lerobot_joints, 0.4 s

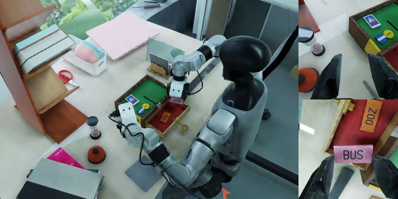R joints -89 -42 75 -16 20 55 71, 244 -31 92, -8 15 -99, 92 40 -1, 55. L joints -11 72 16 -16 -56 53 -32, 315 217 150, 67 -48 -57, -58 -82 1, 37. Camera -129 679 1012, 38 -52 -76, -81 -59 0
{"right_j1.pos": -89.3, "right_j2.pos": -42.3, "right_j3.pos": 74.5, "right_j4.pos": -16.3, "right_j5.pos": 19.6, "right_j6.pos": 55.2, "right_j7.pos": 70.6, "right_grip.pos": 65, "left_j1.pos": -10.8, "left_j2.pos": 72.0, "left_j3.pos": 16.1, "left_j4.pos": -16.2, "left_j5.pos": -56.3, "left_j6.pos": 52.8, "left_j7.pos": -32.4, "left_grip.pos": 44}

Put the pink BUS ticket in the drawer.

{"right_j1.pos": -83.1, "right_j2.pos": -38.3, "right_j3.pos": 78.9, "right_j4.pos": -12.2, "right_j5.pos": 15.4, "right_j6.pos": 49.4, "right_j7.pos": 65.3, "right_grip.pos": 17, "left_j1.pos": -10.8, "left_j2.pos": 72.0, "left_j3.pos": 16.1, "left_j4.pos": -16.2, "left_j5.pos": -56.3, "left_j6.pos": 52.8, "left_j7.pos": -32.4, "left_grip.pos": 44}
